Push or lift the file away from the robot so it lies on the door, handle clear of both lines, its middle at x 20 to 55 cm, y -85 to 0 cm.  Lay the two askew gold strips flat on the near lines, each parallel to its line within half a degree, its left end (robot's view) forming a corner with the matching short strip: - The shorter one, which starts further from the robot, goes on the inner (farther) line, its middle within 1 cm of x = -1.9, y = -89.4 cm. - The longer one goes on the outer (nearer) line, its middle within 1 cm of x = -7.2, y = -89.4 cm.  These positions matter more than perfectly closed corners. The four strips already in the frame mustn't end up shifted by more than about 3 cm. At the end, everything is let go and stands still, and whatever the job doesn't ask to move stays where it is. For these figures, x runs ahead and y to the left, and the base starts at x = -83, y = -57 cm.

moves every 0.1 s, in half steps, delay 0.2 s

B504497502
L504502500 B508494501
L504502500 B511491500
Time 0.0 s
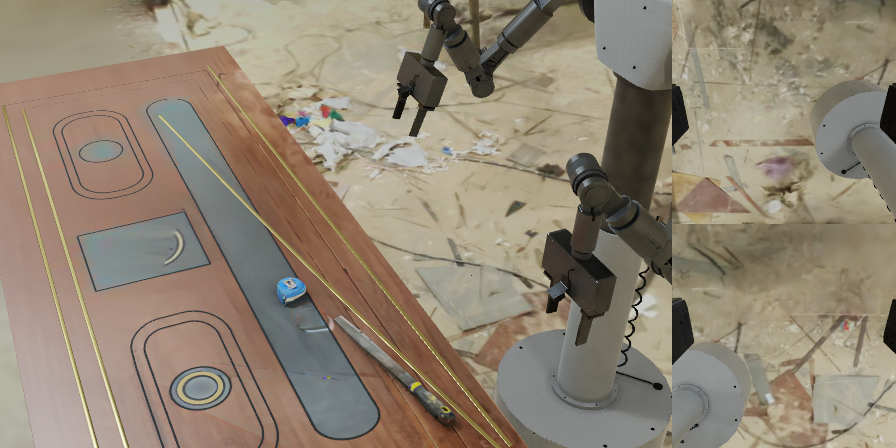C535 R547813811472596490460498592094e602799850 L615813606498600501461498592094e669786622 E500543

B514489500
B514488500
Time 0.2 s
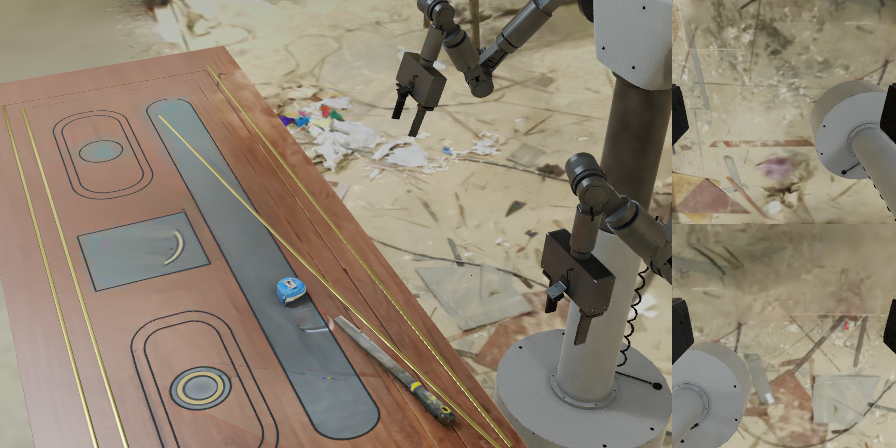C535 R545813811472596490460498592094e601799850 L614813606498600501461498592094e668786622 E500543

B515488500
B515487500
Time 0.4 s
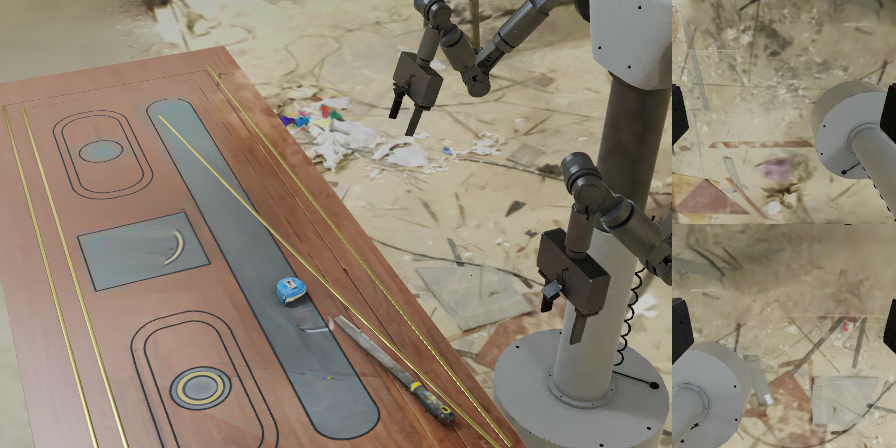C535 R543813812472596490460498592094e599799851 L612813607498600501461498592094e666786623 E500543

B515488500
B514488500
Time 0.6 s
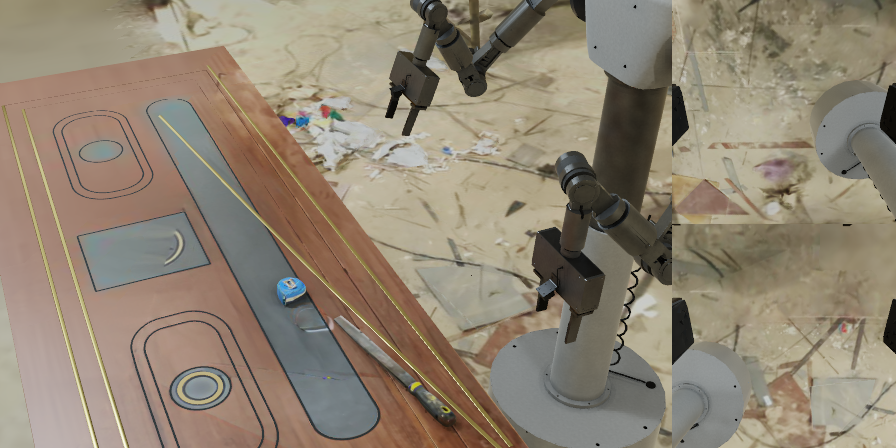C535 R541813812472596490460498592094e597799852 L610813607498600501461498592094e664786623 E500543

B514488500
B514488500
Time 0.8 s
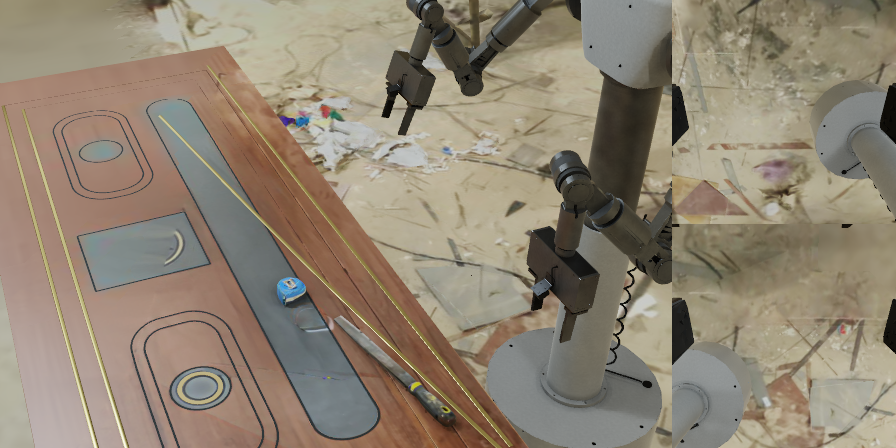C535 R539813813472596490460498592094e594799852 L607813608498600501461498592094e661786624 E500543

B514488500
B515488500
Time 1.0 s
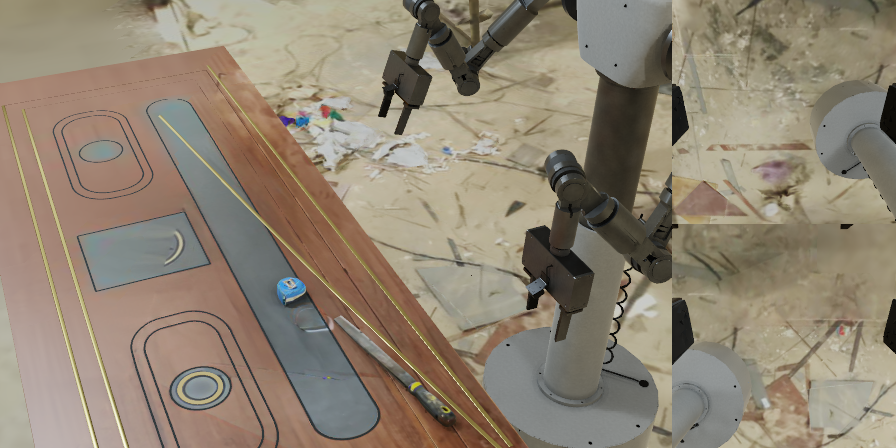C535 R536813814472596490460498592094e592799853 L604813609498600501461498592094e659786625 E500543

B515488499
B515488499
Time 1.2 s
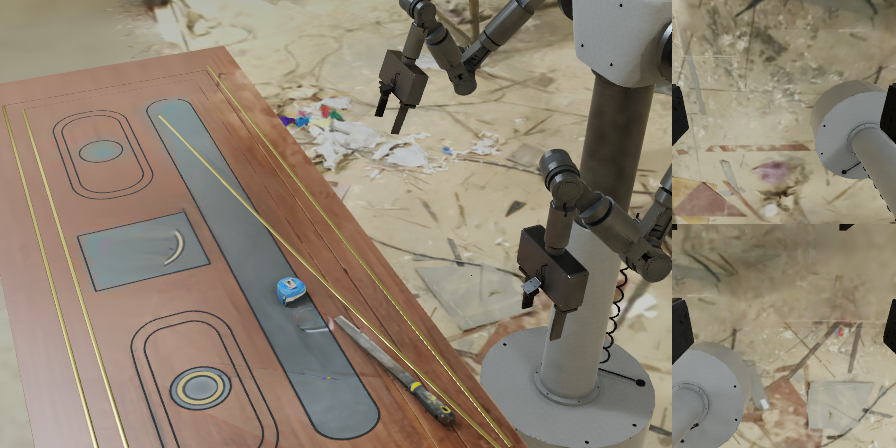C535 R534813815472596490460498592094e590799854 L603813609498600501461498592094e657786625 E500543

B514487500
B514487500
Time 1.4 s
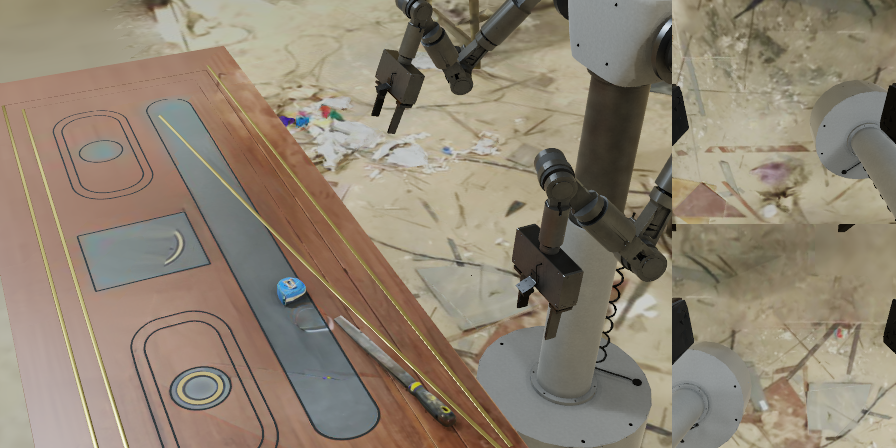C535 R532813815472596490460498592094e587799854 L600813610498600501461499592094e654786626 E500543

B514488500
B514488500
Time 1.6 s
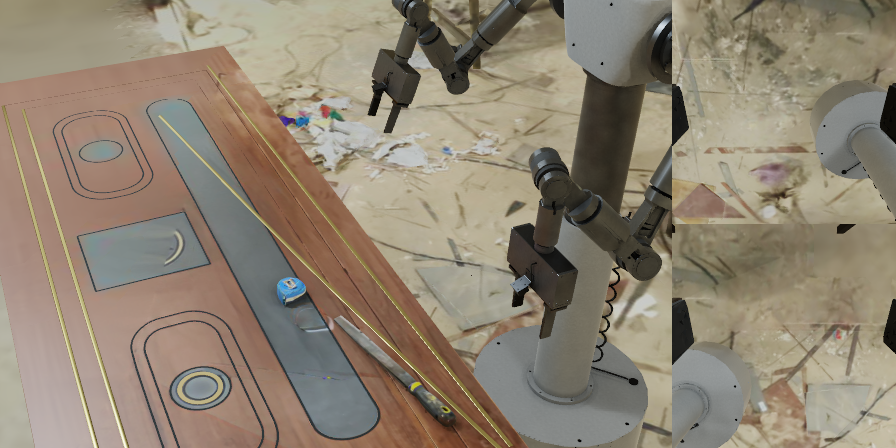C535 R529813816472596490460498592094e585799855 L598813611498600501461499592094e652786627 E500543

B515488500
B514488500
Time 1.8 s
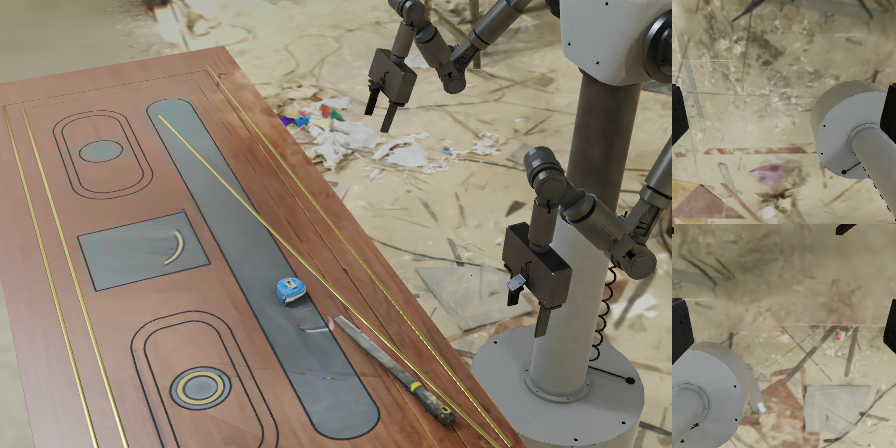C535 R527813817472596490460498592094e583799856 L596813612498600501461499592094e650786628 E500543

B515488499
B514488499
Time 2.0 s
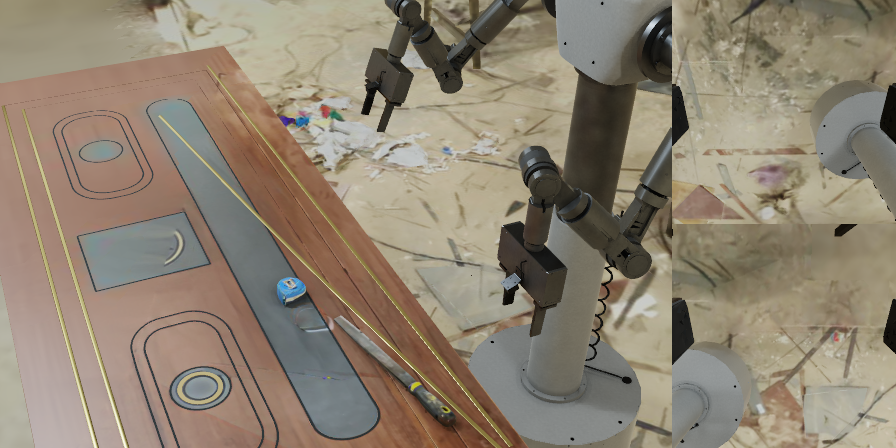C535 R524813818472596490460498592094e580799857 L593813612498600501461499592094e647786628 E500543

B515488500
B515488500
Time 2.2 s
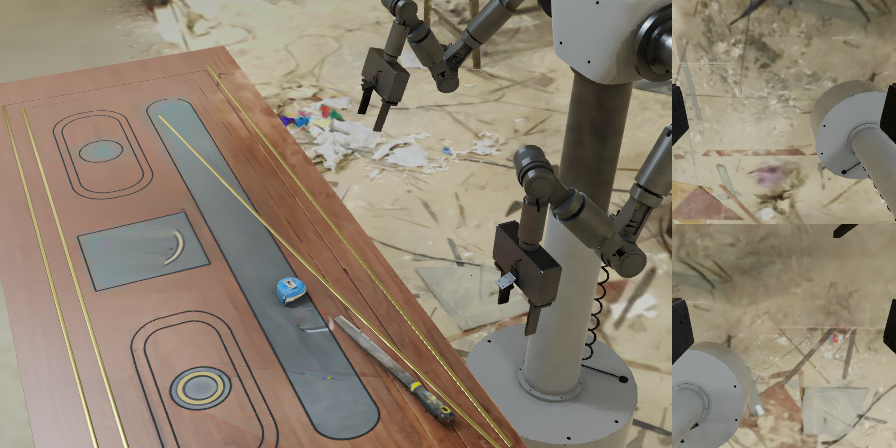C535 R522813818472596490460498592094e577799858 L590813613498600501461499592094e644786629 E500543

B515488500
B514488500
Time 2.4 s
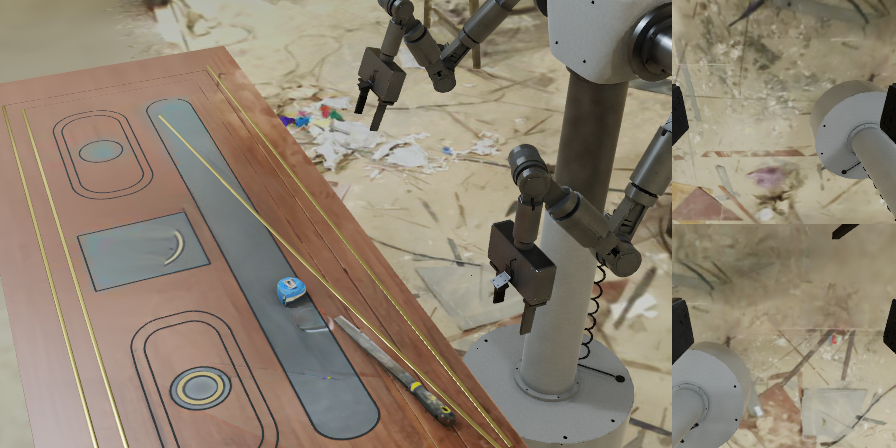C535 R520813819472596490460498592094e576799858 L589813614498600501461499592094e643786630 E500543

B514488500
B514488500
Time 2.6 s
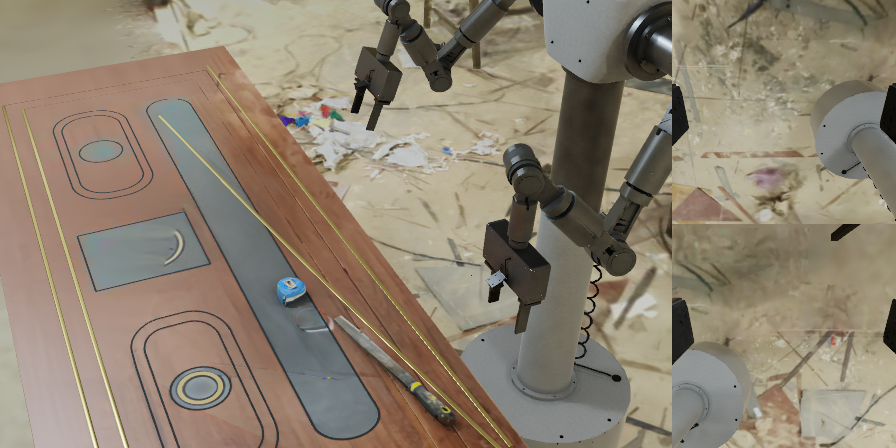C535 R517813820472596490460498592094e573799859 L586813614498600501461499592094e640786631 E500543

B514488499
B515487499
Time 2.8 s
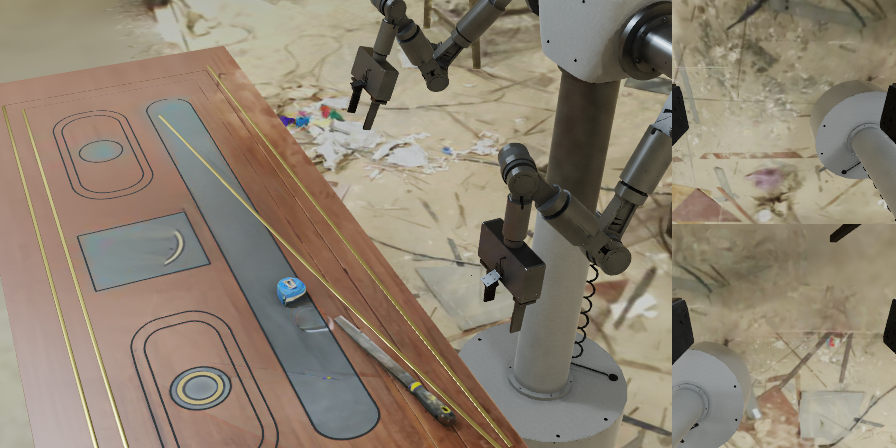C535 R515813820472596490460498592094e570799860 L583813615498600501461499592094e637786631 E500543

B515487500
B515487500
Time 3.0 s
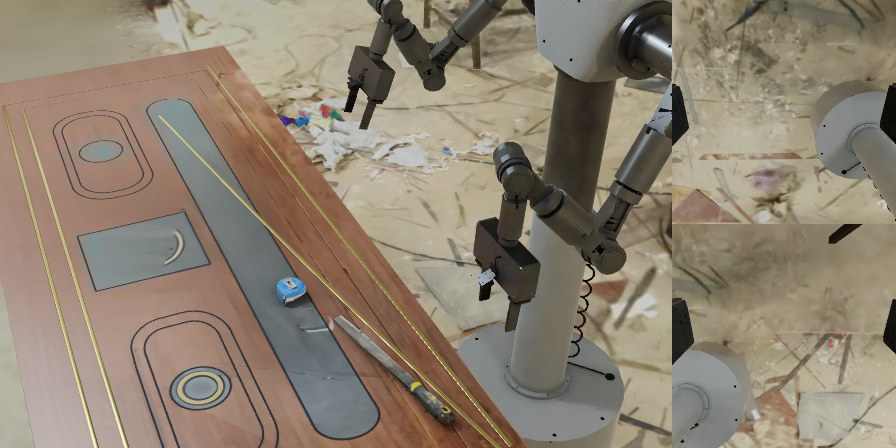C535 R513813821472596490460498592094e569799860 L582813616498600501461499592094e636786632 E500543

B514488500
B514488500
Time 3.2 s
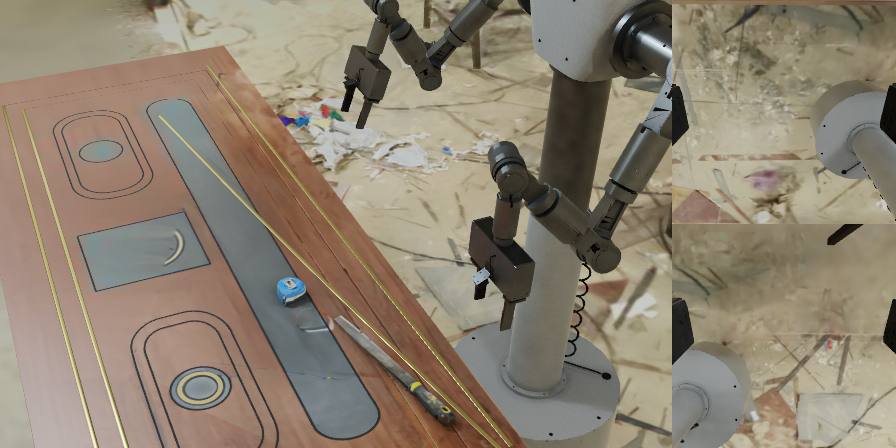C535 R510813822472596490460498592094e566799861 L578813617498600501461499592094e633786633 E500543

B514488500
B514488500
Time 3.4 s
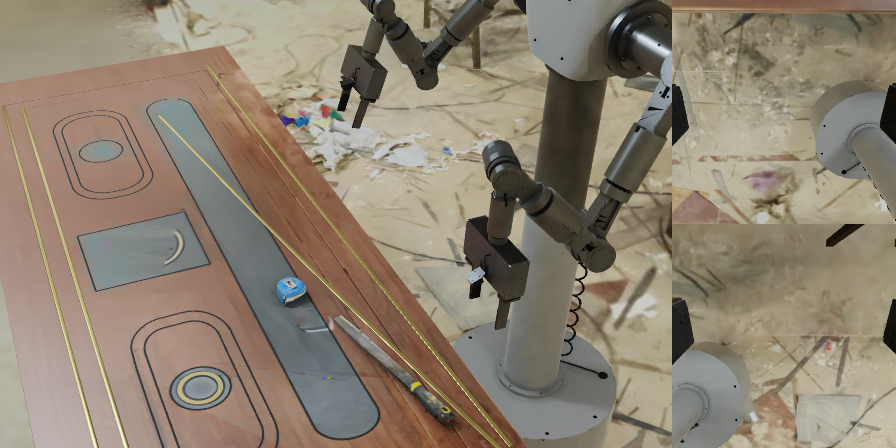C535 R508813823472596490460498592094e564799862 L577813617498600501461499592094e631786633 E500543

B515488500
B515488500
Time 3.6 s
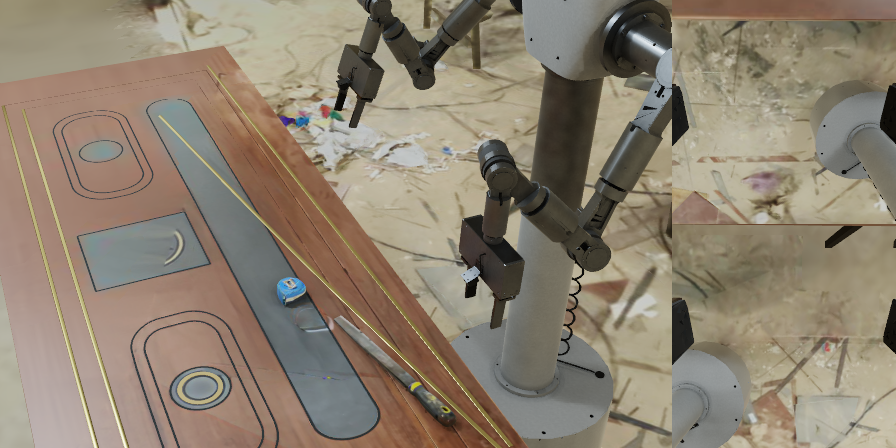C535 R505813823472596490460498592094e561799863 L574813618498600501461499592094e628786634 E500543

B515488500
B514488499
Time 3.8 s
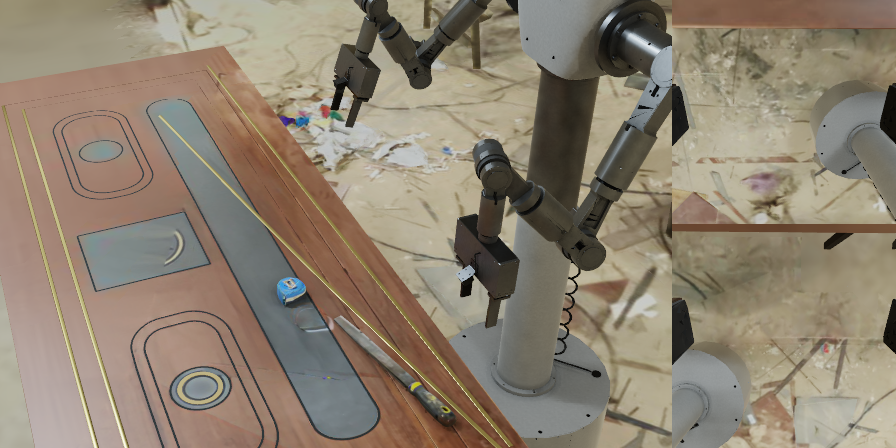C535 R503813824472596490460498592094e559799863 L571813619498600501461499592094e626786635 E500543

B514488499
B514488500
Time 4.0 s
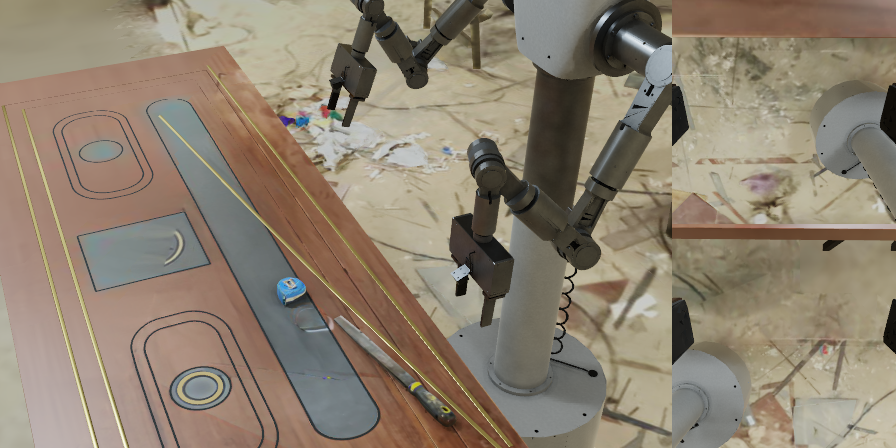C535 R501813825472596490460499592094e557799864 L570813619498600501461499592094e624786635 E500543

B514488500
B515488500
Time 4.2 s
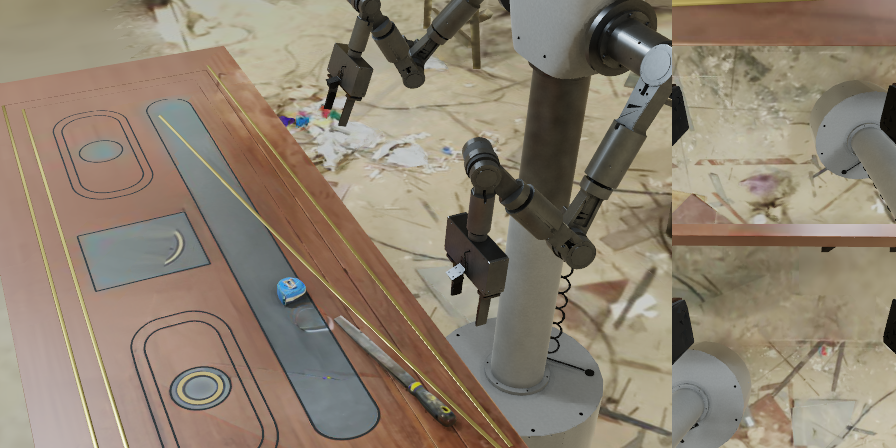C535 R499813825472596490460499592094e554799865 L567813620498600501461499592094e621786636 E500543

B515488500
B515488499
